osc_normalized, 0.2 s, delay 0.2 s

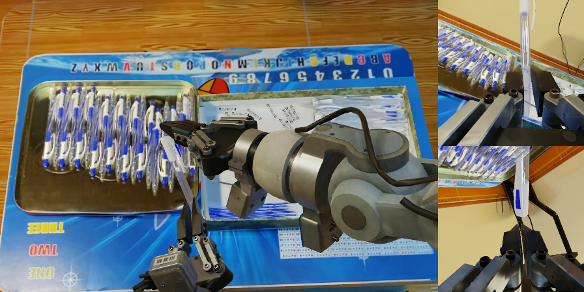R 560 42 174, 52 75 -40, -70 65 30, 3. L 491 14 96, 100 4 -7, 7 -91 40, 9. Camera 88 -18 916, 51 0 -86, -1 -100 0

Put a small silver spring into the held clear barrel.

[0.013, 0.011, 0.014, 0.000, 0.000, 0.000, 1.00, 0.000, 0.000, 0.000, 0.000, 0.000, 0.000, 1.00]
